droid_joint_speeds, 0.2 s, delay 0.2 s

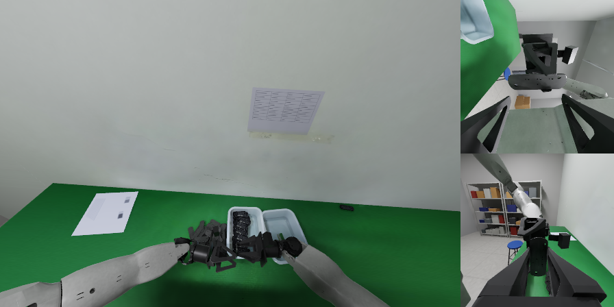R joints -2 -37 41 96 -35 19 57, 366 16 332, -6 99 11, 100 6 0, 29. L joints 29 53 -78 -96 104 40 47, 336 39 313, -18 -98 4, -1 4 100, 89. Torso joints -63. Base. Camera 155 60 985, 76 -1 -65, 0 -100 2

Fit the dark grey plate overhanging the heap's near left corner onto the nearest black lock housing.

[0.00, 0.00, 0.00, 0.00, 0.00, 0.00, 0.00, 0.75, 0.06, -0.02, 0.03, 0.03, 0.03, 0.00, 0.00, 0.00, 0.000, 0.000, 0.000, 0.00]
